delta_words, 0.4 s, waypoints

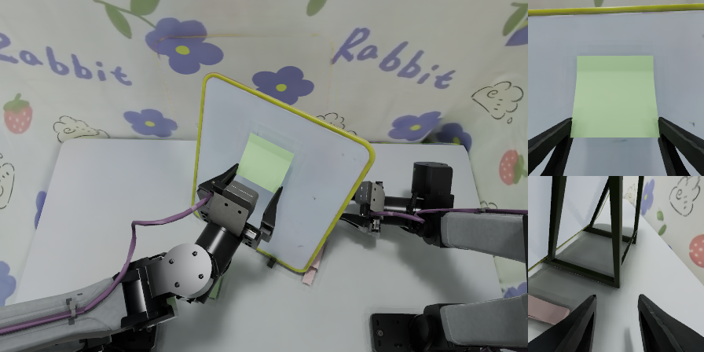R 149 643 194, -93 32 21, 18 -10 98, 37. L -17 472 181, 49 7 87, 87 2 -49, 75. Camera 710, -1 93 38, 100 1 0

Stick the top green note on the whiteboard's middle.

R right 0 tipaway 0 close 1 L right 1 up 7 tipaway 1 tipright 1 close 1
